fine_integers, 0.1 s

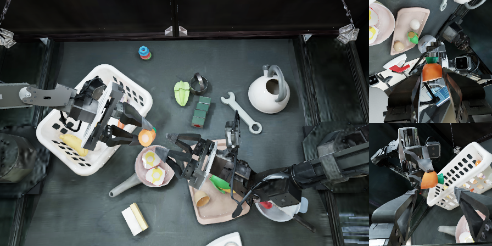R 5 19 193, 47 88 8, 60 -25 -76, 60. L 24 65 206, -16 -82 -55, 59 -52 61, 29. Camera -111 -20 701, 30 -1 -95, -1 -100 0
486,1910,19288,-15606,-1746,-9588,5953,2395,6546,20644,21166,6005,-5403,2896

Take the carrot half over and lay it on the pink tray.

764,2497,19774,-15755,-1681,-9847,6104,2393,6554,20630,21182,6023,-5408,0
